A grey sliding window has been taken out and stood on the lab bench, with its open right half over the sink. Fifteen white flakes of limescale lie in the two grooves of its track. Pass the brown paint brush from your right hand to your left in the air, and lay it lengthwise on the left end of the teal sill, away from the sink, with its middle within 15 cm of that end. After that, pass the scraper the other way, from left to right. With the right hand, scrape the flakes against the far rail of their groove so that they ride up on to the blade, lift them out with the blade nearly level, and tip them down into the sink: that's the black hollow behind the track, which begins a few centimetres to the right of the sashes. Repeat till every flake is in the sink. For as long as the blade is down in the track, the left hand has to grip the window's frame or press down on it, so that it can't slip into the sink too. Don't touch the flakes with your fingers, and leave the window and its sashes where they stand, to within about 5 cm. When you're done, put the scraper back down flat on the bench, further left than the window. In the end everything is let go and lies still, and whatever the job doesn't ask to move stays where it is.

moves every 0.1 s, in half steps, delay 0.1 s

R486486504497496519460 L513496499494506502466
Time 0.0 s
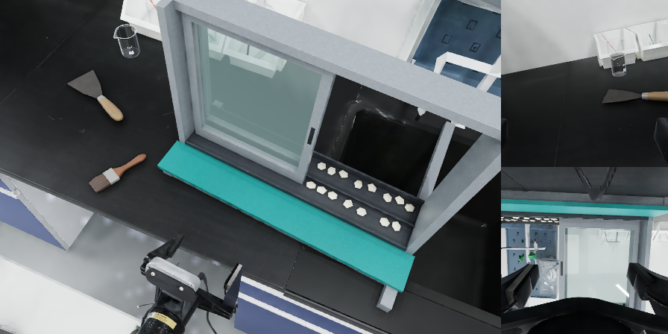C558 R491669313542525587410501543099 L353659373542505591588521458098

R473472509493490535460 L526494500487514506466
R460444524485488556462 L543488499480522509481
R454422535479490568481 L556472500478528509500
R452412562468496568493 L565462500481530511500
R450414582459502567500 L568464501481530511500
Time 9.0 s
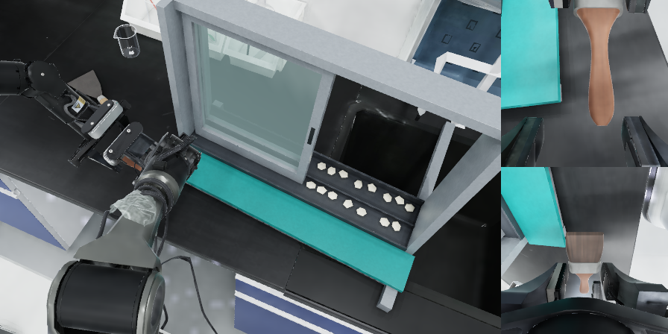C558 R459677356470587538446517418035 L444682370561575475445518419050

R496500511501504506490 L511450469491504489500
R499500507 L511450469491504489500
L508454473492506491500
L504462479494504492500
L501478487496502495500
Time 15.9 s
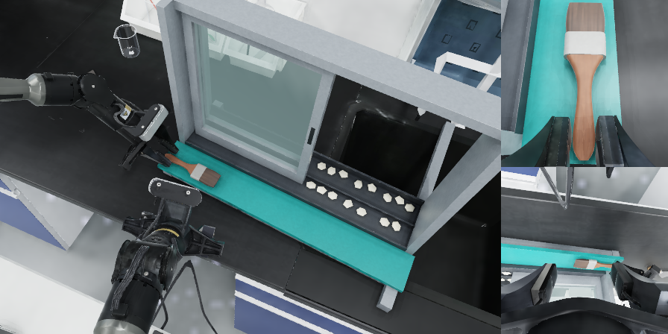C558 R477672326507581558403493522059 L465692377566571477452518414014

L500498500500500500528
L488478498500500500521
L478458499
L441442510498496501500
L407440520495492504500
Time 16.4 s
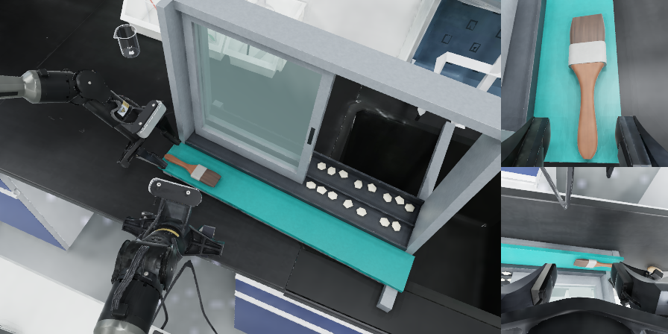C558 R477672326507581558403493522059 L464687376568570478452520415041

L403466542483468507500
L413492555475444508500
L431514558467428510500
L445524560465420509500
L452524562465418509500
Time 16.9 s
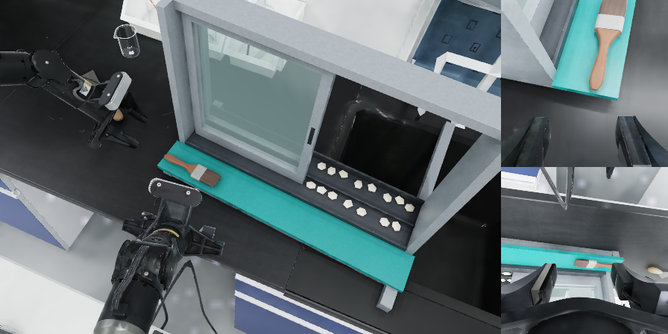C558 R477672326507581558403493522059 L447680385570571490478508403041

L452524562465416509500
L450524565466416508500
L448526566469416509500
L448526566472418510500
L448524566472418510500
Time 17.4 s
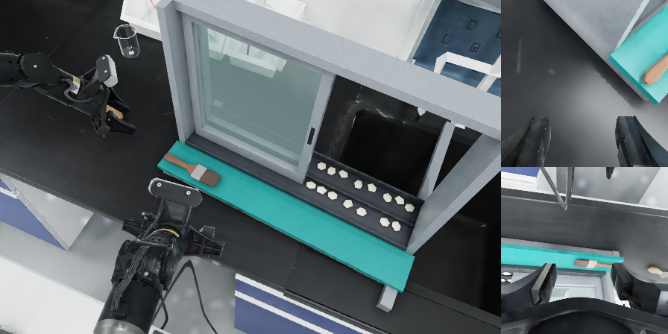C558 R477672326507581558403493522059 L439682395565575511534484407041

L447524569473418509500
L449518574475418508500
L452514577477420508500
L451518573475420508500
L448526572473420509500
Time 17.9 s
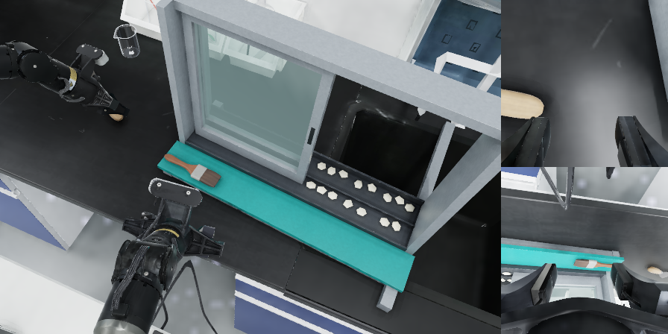C558 R477672326507581558403493522059 L430683405549583527579471445041

L447528570474420511500
L447528570477422512500
L446528571477422512500
L443528570475422513500
L440526569473422514500
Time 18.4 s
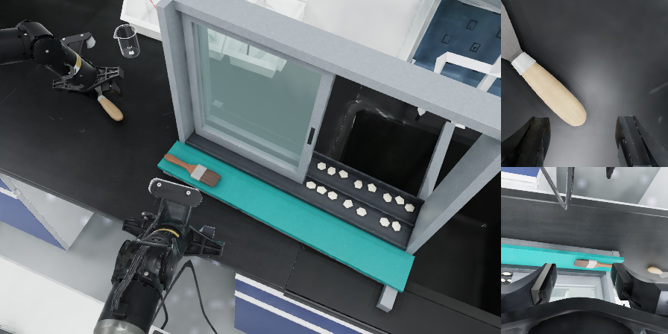C558 R477672326507581558403493522059 L422685415528591529595470503041

L442526562478430514500
L443524555480436515500
L456522540488460514500
L465518526497480512500
L473516518503494512500
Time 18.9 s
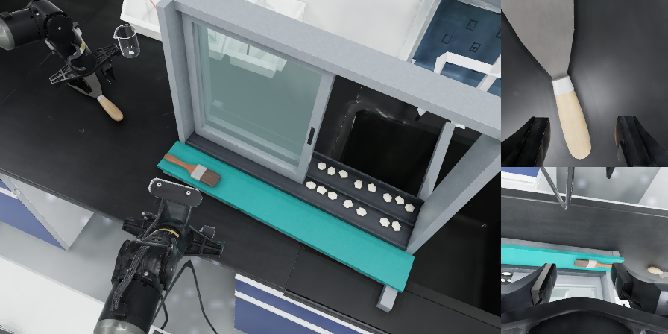C558 R477672326507581558403493522059 L416687423514597522585477547041

L477514517505496511500
L478516516505498511500
L478514516505498511500
L481512512504500509500
L488508507502500506500
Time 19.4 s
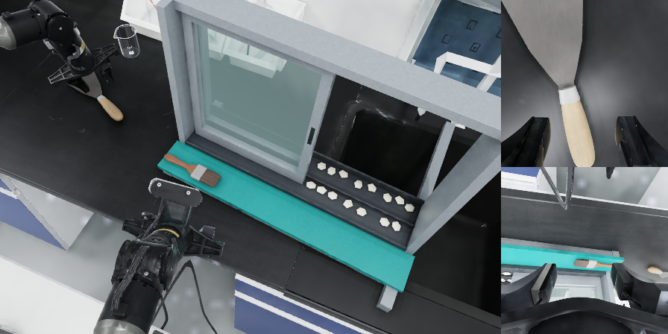C558 R477672326507581558403493522059 L414688424511597522585479548041

L493504505
L496504502
hold
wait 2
L498516501497500503500
L498532501493500505500
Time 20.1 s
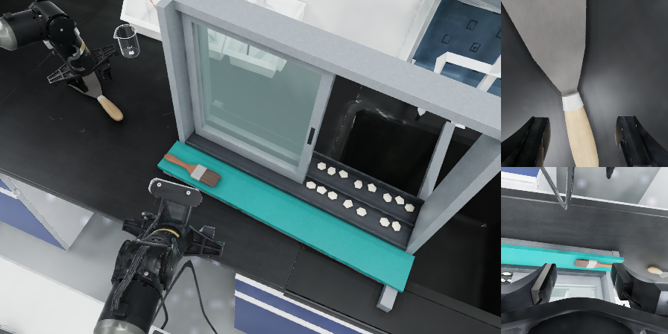C558 R477672326507581558403493522059 L413689425509597523586481548041

L498550501491498508500
L498556501491498508500
L498548501492498506500
L498536501495500504500
L501522502
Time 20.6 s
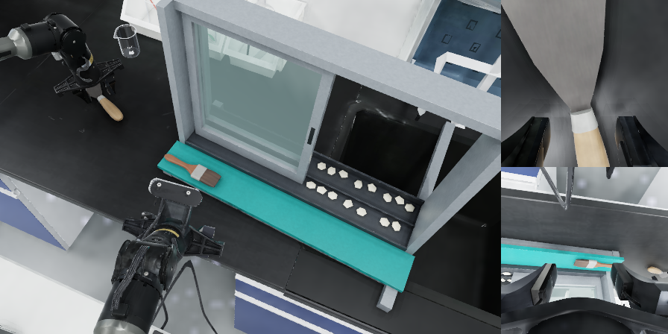C558 R477672326507581558403493522059 L413699425504598518586488549041

L503514503
L503506503
hold
hold
hold
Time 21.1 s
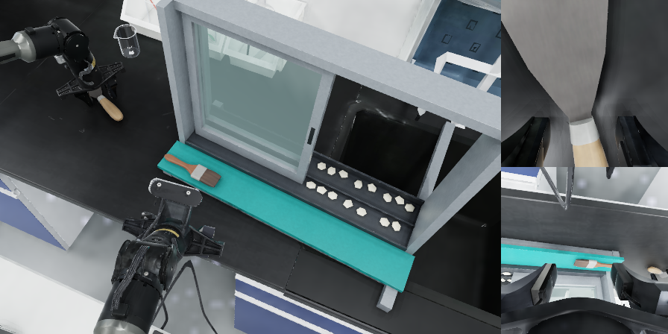C558 R477672326507581558403493522059 L413702425503598517586489550041

hold
hold
hold
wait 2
L500500500500500500460
L500500500500500500460
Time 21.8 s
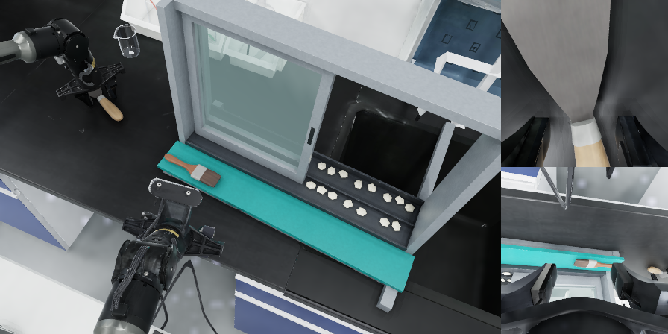C558 R477672326507581558403493522059 L412703425503598517586489550041

L500500500500500500474
L500500500500500500481
L501474497503500497481
L504448494506500493481
L521430458505508487490
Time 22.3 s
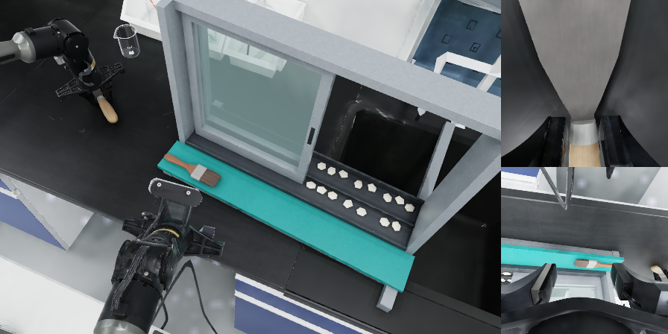C558 R477672326507581558403493522059 L412702425503598517586489550019

L543420427505516481490
R482500510502494495500 L565432392501524478490
R467498519504490489500 L580446372500528474490
R444494533507484482500 L583454364498530475490
R432488544511480476500 L581456365498528475490
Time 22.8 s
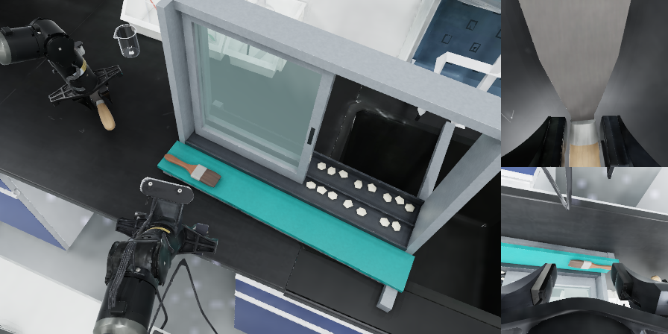C558 R475672326507582557402495519059 L418690411513597518589480541019

R420482556515478470500 L580456368498528475490
R413480561518476466500 L580456368497528473490
R413478561519474463500 L580456366497528473490
R418478561519474463500 L581456365495528474490
R430476554517478464500 L574460379496524476490
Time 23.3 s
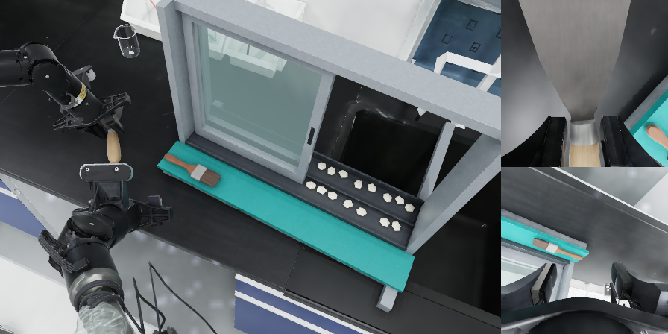C558 R454671338510576564401515498059 L433682381532594512592466522019

R441474549518482466500 L568464390497522477490
R472476532515490474500 L547476432497514484490
R501478517512498482500 L531486465497506488490
R517478508510502487500 L520492487496502491490
R522478506511504489500 L517494493499500492490
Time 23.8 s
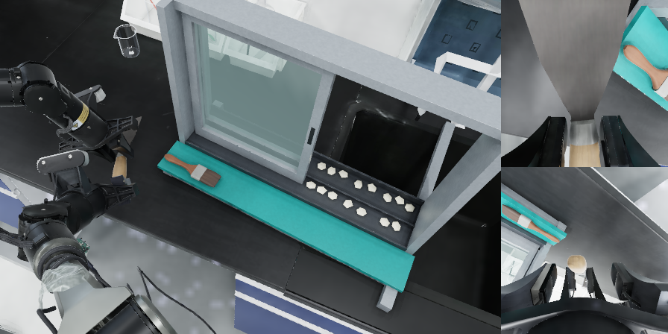C558 R442671345510572569405526487059 L441677366540592507591460512019

R522478506511504489500 L515494496499500492490
R522478506511504489500 L516492497499500492490
R519482503507504491500 L514494496499500494490
R513486501505502496500 L510496498
R508490499 L506496499
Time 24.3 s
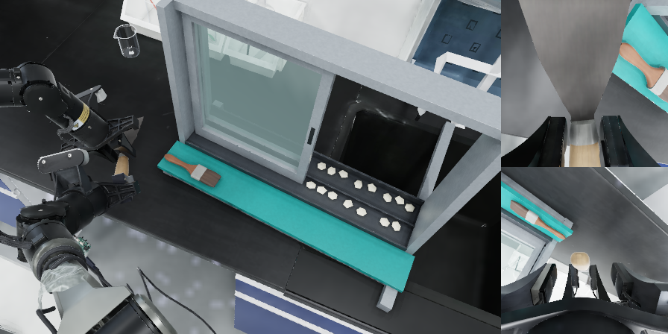C558 R443670345514569571406531488059 L442677365542591506590458513019

R504492500 L504498498
R503498501 L504498498
R502500499 L504498498
hold
hold
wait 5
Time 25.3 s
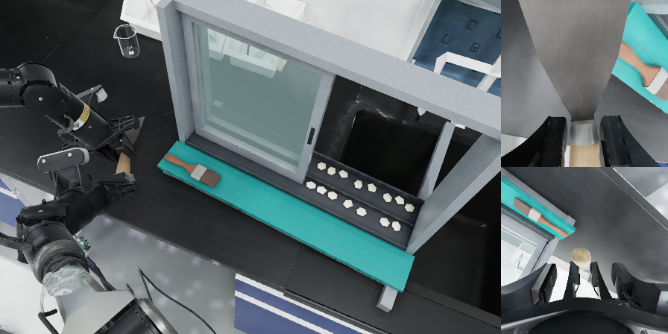C558 R444668345514568572406531489059 L443676365543590506589456513019

hold
R506512513497498503500
R509522527496496506500
R507534536495492509500
R502544540493492509500
R498540536496492506500
R495534528497494503500
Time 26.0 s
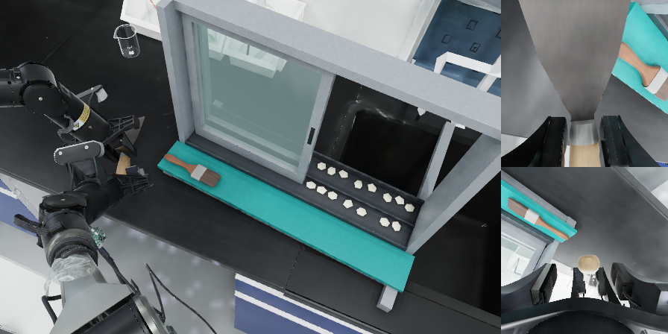C558 R447672350511570571405528488059 L443676365543590506589456513019

R494524516
R492516508
R493510503
R494508501
R494508501
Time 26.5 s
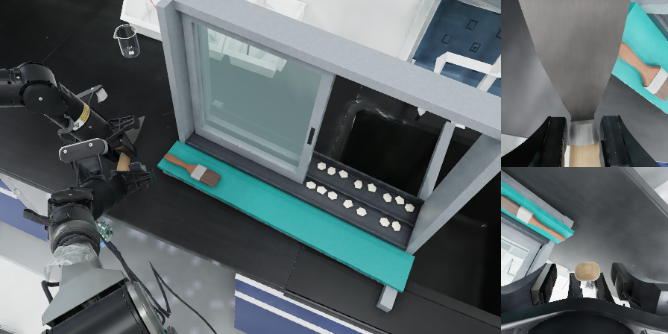C558 R447675354509570571405528485059 L443676365543590506589456512019

R494508501
R496506500
R497504499
hold
hold
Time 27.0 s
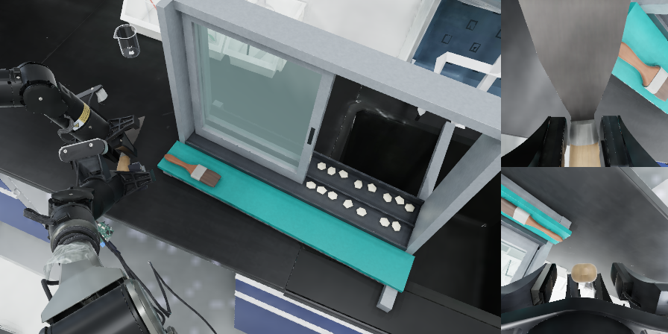C558 R446676354508570571405527485059 L443676365543590506589456512019

hold
R500502500499500503460
R502502499499500503460
R499502498500500500460
R499500498500500500475
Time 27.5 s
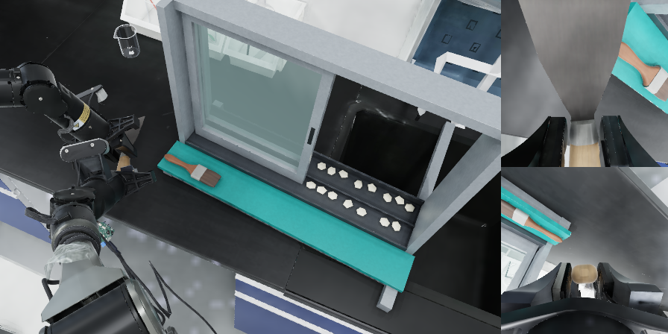C558 R446676354508571570404525485026 L443676365543590506589457512019

R499500498500500500475
R499500498500500500475
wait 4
L500498500500500500537
L498498501500500500537
L486484519500500500529
R501496502 L475470537500500500509
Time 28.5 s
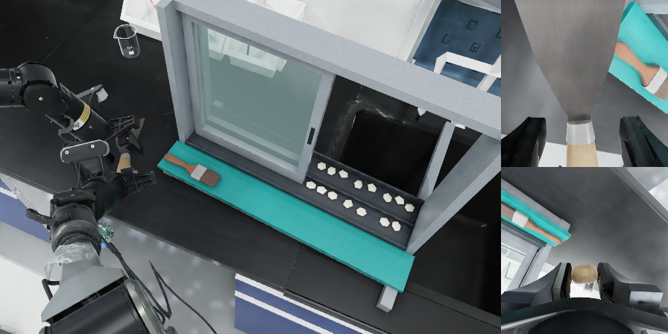C558 R446677354508571570404525485026 L443676365543590506589456512051

R520488481502512504490 L482452554519504503500
R539480459502524510490 L494440561540508507500
R566470437503538516490 L517446549561514511500
R586466426502546521490 L533458536571516513500
R600464429501552522490 L546470526575516513500
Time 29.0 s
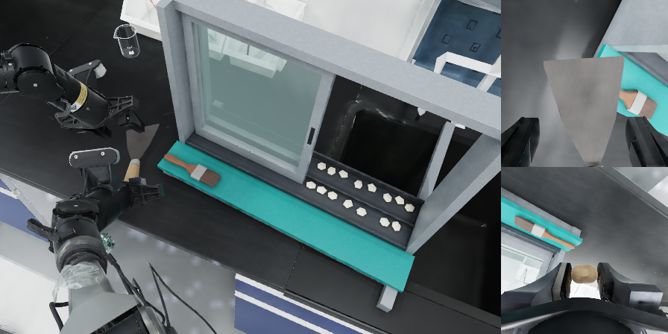C558 R451674348512571570402521495026 L443668375543588520590457500055

R608466436501554522490 L550478526578514514500
R615466449500552520490 L553474532582514513500
R617468458500548520490 L554468535585516509500
R606470474500540515490 L555460537586518509500
R591470489502534514490 L557454536587518510500
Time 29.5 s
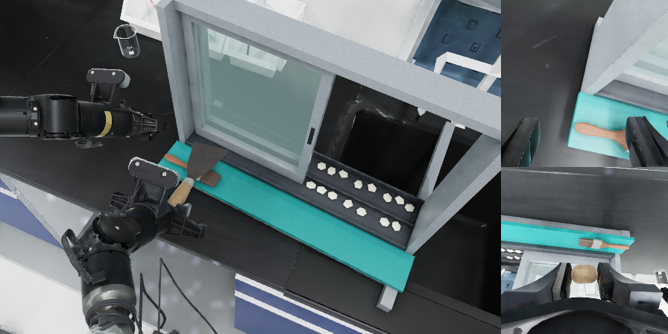C558 R477666333528574561408503539026 L455664378540570560591476467055

R552476504503518507490 L555460546578514510500
R521482513505504502490 L553466558569512508500
R501486517506496499490 L538476564548506506500
R499486518506494499490 L528482564531502502500
R498488520506494499490 L514480564520496500500
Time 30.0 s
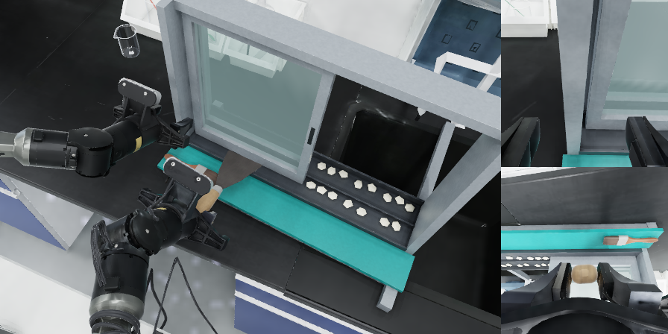C558 R486664330533577555414500551026 L468665385547546576586495450055

R496488521506494499490 L505478563518494501500
R495488519506494499490 L496472547518494501500
R496494515504496500490 L492468532516496502500
R498498510 L489464524516496502500
R500500504 L488460523516496502500
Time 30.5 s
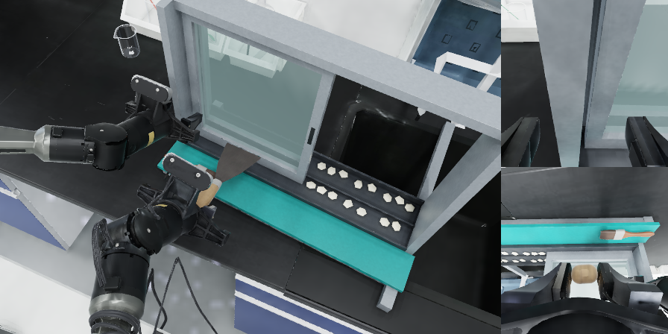C558 R486662332531575559413498549026 L471668390547545576587495450055

L486460523516496502500
L485460522516496502500
L487464521514496503500
L487470514512496502500
L491476508506496499500
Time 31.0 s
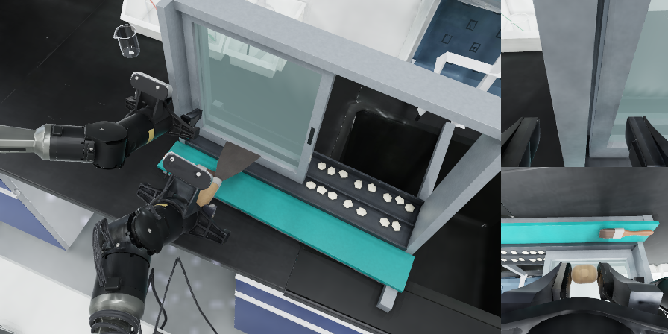C558 R486662333531574559413498549026 L471665392546541579587499450055

L493484505
L496494502
hold
hold
hold
R518504492 L500500500500500500460
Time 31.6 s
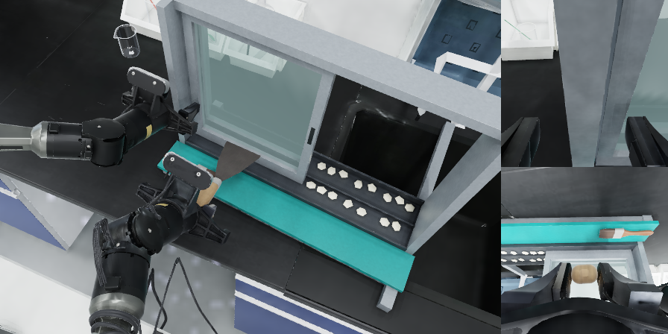C558 R486662333531574559413497549026 L470663393545540580587500451055

R538506486496500502490 L500500500500500500460
R556512478494500502490 L500500500500500500460
R562516473493498503490 L500500500500500500478
R565514474493498505490 L500500500500500500485
R565514474496496506490 L500500500500500500485
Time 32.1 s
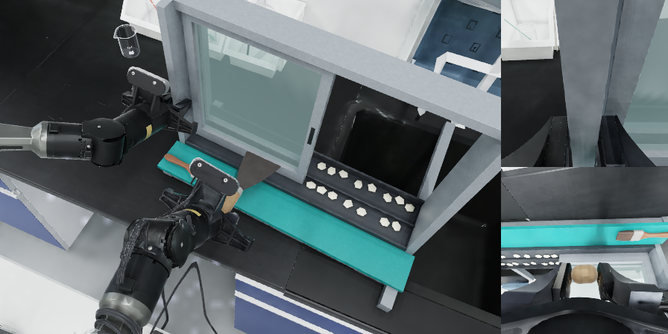C558 R497664329532577555414499551026 L470663393545540580587500451015

R571512474497496508490 L500500500500500500485
R579510477499498507490
R589508475499498509490
R592510471498500510490
R581514485498498512490
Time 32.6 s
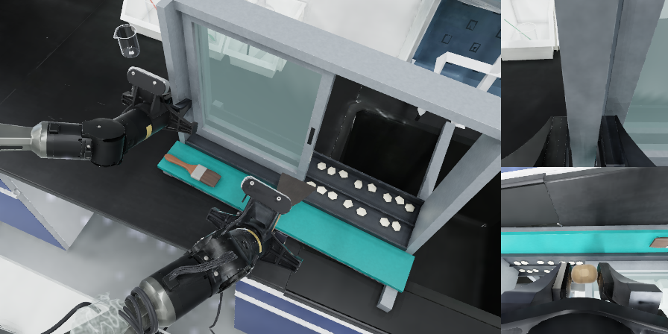C558 R516667321530582549414500551026 L470663393545540580587500451015

R563518499500498511490
R532524508504500509490
R507526510506500508490
R492526508509502507490
R484530503509504507490
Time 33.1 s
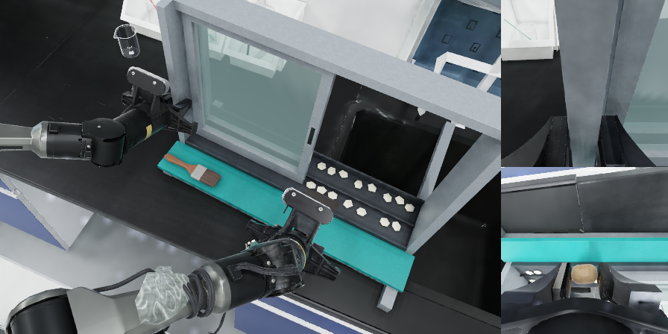C558 R528673319526585545413500550026 L470663393545540580587500451015

R481528502509504507490
R481524502509504507490
R483512505509504507490
R482504508508504508490
R482500508508504509490
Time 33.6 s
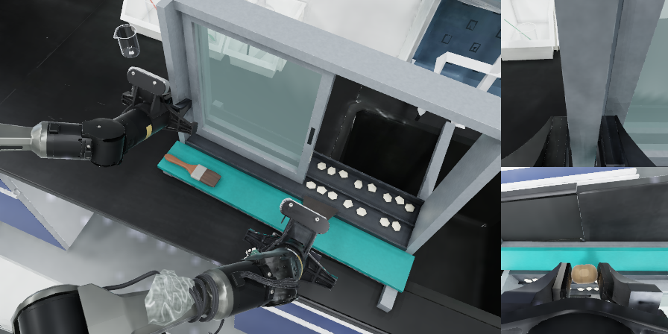C558 R528678317527585545413501550026 L470663393545540580587500451015

R482498508508504509490
R482498508508502509490
R482498508508504509490
R482498508508502508490
R485498504504500505490
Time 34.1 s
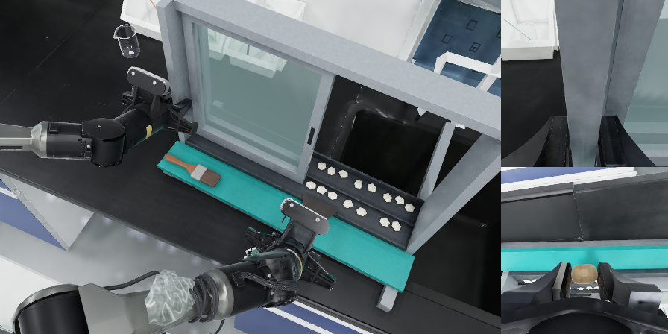C558 R528679318526585547414498551026 L470663393545540580587500451015

R491496504
R494496502
R496498502
hold
hold
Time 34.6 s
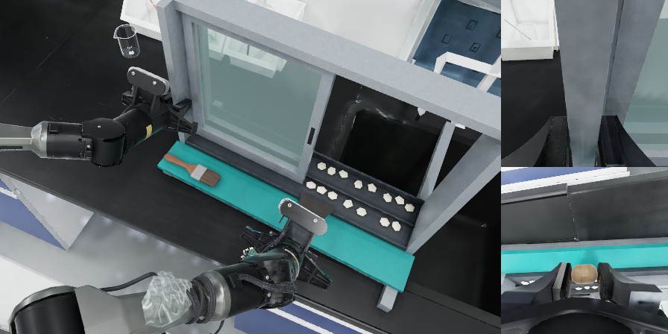C558 R526678318524584548414496551026 L470663393545540580587500451015

hold
R502512504
R505522507502500499490
R509522511
R514518513
R514512513
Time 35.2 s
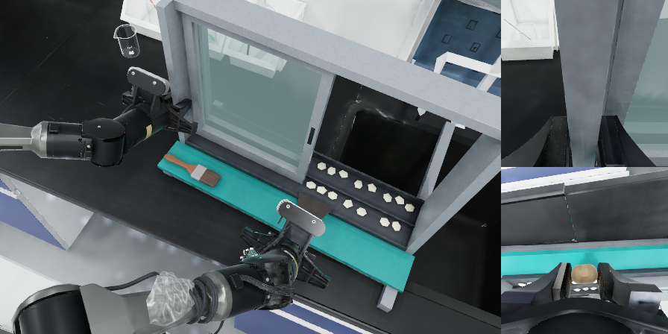C558 R526680319524584549414495551026 L470663393545540580587500451015

R514510513
R517506514
R519504518
R519502518
R519502518
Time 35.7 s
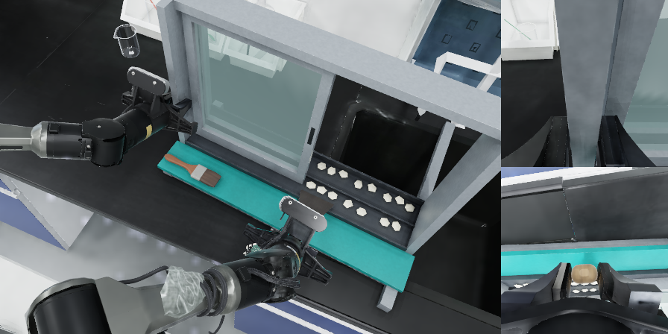C558 R527682322524584549414495550026 L470663393545540580587500451015

R519502518
R520500517
R520500515
R520500515
R520500515
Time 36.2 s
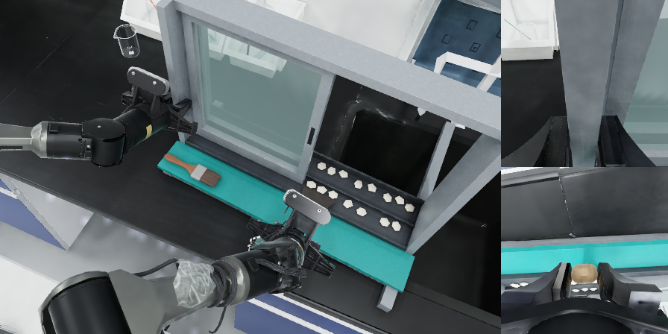C558 R529682325523584549414494551026 L470663393545540580587500451015

R520500515
R517504514
R512508512
R509514507502500495490
R506518499508500492490
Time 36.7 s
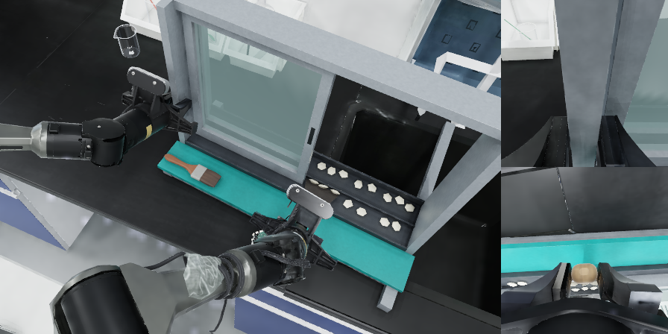C558 R530683328524584549414494551026 L470663393545540580587500451015

R503522497513500490490
R502524495515500489490
R502516495515500489490
R504508494513498490490
R503494497512498493490
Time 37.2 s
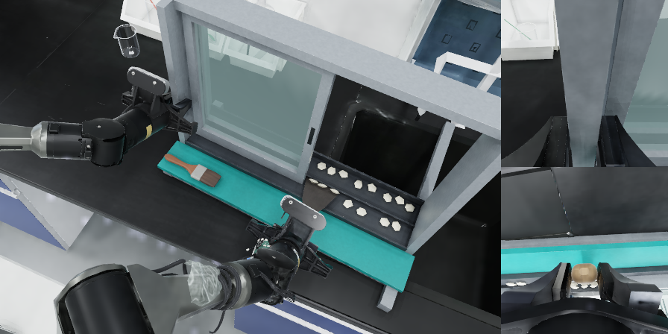C558 R530687327529577557414495551026 L470663393545540580587500451015

R499486498511498495490
R495474498508498499490
R491464499508496499490
R488472503507496501490
R490482507505494502490
